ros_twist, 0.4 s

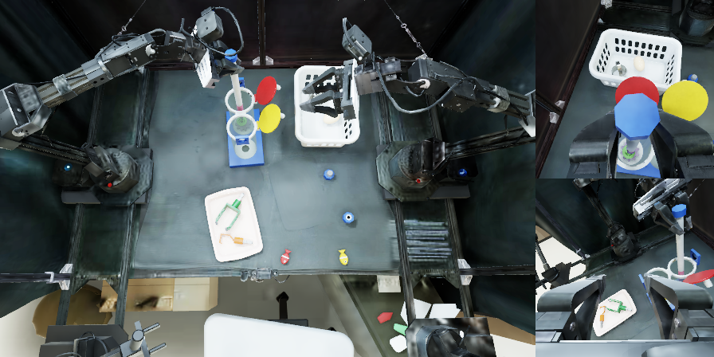R 34 -93 432, 5 92 -38, 91 -20 -36, 43. L 184 60 339, 19 -82 -54, -97 -23 0, 14. Camera -320 -10 1021, 29 0 -96, -1 -100 0

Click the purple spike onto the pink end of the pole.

right_twist: {linear: {x: 0.000, y: 0.002, z: 0.000}, angular: {x: 0.00, y: 0.00, z: 0.00}}
right_gripper: {position: 0.044}
left_twist: {linear: {x: -0.001, y: 0.002, z: -0.004}, angular: {x: 0.00, y: 0.00, z: 0.00}}
left_gripper: {position: 0.000}
